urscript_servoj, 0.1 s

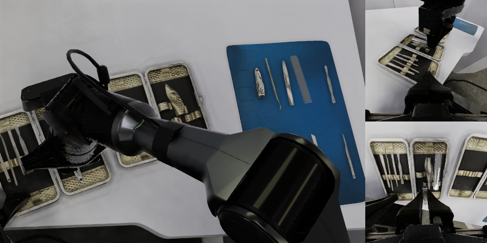R joints 46 112 -65 -3 50 30, 228 -46 42, 1 -1 -100, 36 -93 1, 10. L joints -66 113 -14 -16 -59 -6, 172 29 18, 49 -63 -60, -73 -68 11, 0. Camera 2 -13 851, 32 -23 -92, -6 -97 22
servoj([0.8093, 1.9512, -1.1408, -0.0564, 0.8660, 0.5278]) # right
rq_move(230) # right
servoj([-1.1592, 1.9699, -0.2424, -0.2820, -1.0287, -0.1037]) # left
rq_move(255) # left

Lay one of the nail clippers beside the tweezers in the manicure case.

servoj([0.8250, 1.9693, -1.1759, -0.0504, 0.8762, 0.5497]) # right
rq_move(255) # right
servoj([-1.1573, 1.9783, -0.2403, -0.2854, -0.9966, -0.1036]) # left
